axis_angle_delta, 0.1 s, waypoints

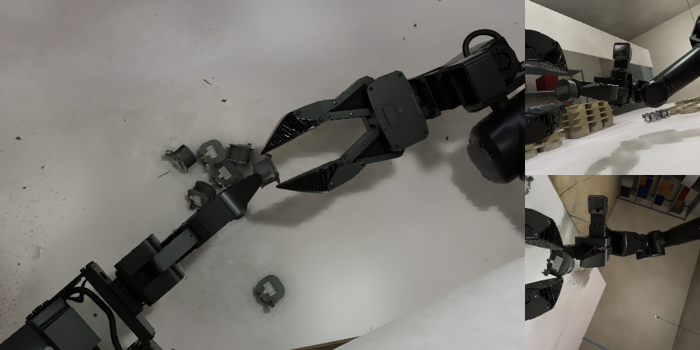R 372 -8 161, -27 96 -3, 89 26 37, 36. L 359 24 162, 50 -86 9, 29 7 -95, 39. Camera 149 51 827, 31 -6 -95, -19 -98 0

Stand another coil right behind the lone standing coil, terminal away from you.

right position: -0.3 0.0 -0.2; rotation: -0.92 -0.36 0.16 2.8; gripper: 2.5
left position: -0.3 1.5 -0.1; rotation: 0.90 0.42 0.12 0.6; gripper: 4.0
